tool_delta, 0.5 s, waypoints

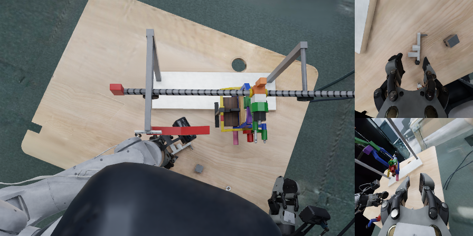R 282 933 -19, 12 18 98, 82 54 -20, 24. L -24 1062 72, 30 94 18, 52 0 -85, 49. Camera 1092, 0 99 16, 100 0 0

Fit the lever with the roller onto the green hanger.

R500500500500500500501 L500501517500500501458
